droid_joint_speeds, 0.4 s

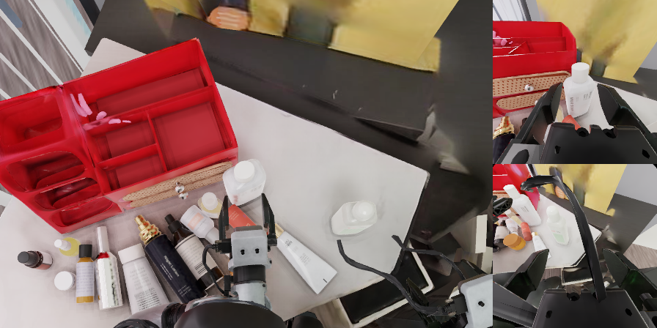R joints 10 -36 -68 -49 14 75 84, 176 -276 189, 75 33 -58, 37 -93 -5, 82. L joints -31 12 -59 -33 -30 31 87, 272 14 153, 98 12 -16, 12 -99 -2, 52. Camera 119 1 952, 26 2 -97, 7 -100 0

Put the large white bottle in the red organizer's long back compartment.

[0.00, 0.00, 0.00, 0.00, 0.00, 0.00, 0.00, 0.00, 0.08, -0.05, 0.04, 0.00, 0.11, 0.04, -0.09, 0.37]
